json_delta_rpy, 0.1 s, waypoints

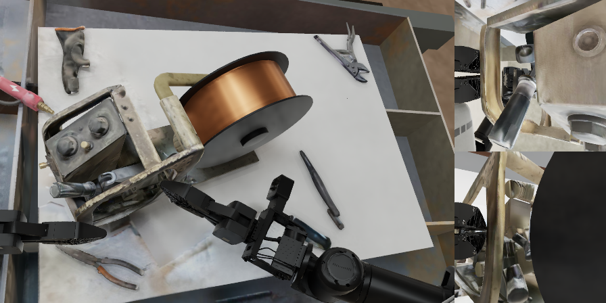R 378 108 181, 49 87 6, 4 5 -100, 0. L 302 220 162, -4 -100 -6, -1 -6 100, 0. Camera 166 195 850, 37 -27 -89, -9 -96 26

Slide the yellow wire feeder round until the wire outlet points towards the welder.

{"right": {"position": {"x": 12.6, "y": -5.9, "z": -1.7}, "rotation": {"roll": -1.0, "pitch": -0.3, "yaw": -1.8}}, "left": {"position": {"x": 7.1, "y": 0.9, "z": 3.3}, "rotation": {"roll": -0.7, "pitch": -1.4, "yaw": 0.0}}}
